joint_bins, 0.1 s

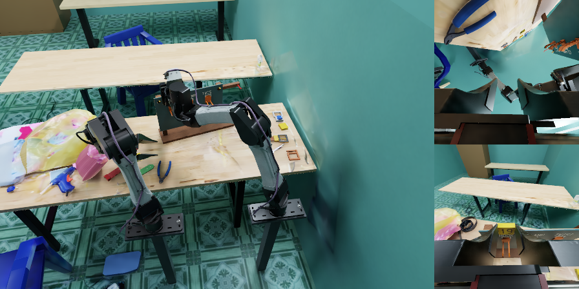R joints 47 115 86 29 34 0, 476 132 266, 98 21 0, 21 -98 0, 40. L joints 32 104 65 -77 56 -23, 261 215 151, 22 -84 -49, 85 -8 52, 49. Camera -539 74 974, 69 -10 -72, -14 -99 0

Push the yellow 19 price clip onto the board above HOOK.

128 128 127 129 128 128 78 128 128 128 128 128 128 144
